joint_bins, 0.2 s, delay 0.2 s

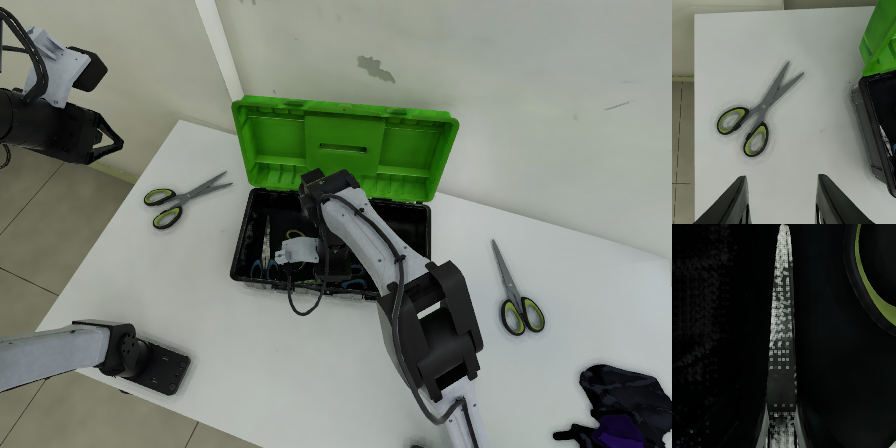R joints 46 140 116 -80 -14 -67, 258 19 22, -32 0 -95, 88 37 -30, 15. L joints 12 76 98 -83 6 12, 273 354 316, 49 0 -87, -2 -100 -1, 33. Camera 78 -60 718, 40 13 -91, 32 -95 0

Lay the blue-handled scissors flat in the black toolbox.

128 128 129 127 128 128 0 128 128 128 128 128 128 86
